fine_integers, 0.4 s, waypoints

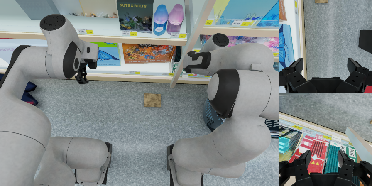R 515 -329 168, 16 -3 -99, -30 95 -8, 54. L 341 247 390, 3 -2 -100, -100 0 -3, 85. Camera -14 5 1114, 34 1 -94, 4 -100 1
51479,-32865,16760,-4624,29530,-794,5369,34069,24678,39010,-22187,22121,-572,8493

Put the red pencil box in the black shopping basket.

53554,-33006,13123,-2090,28560,-996,5338,34069,24678,39010,-22188,22121,-572,8493
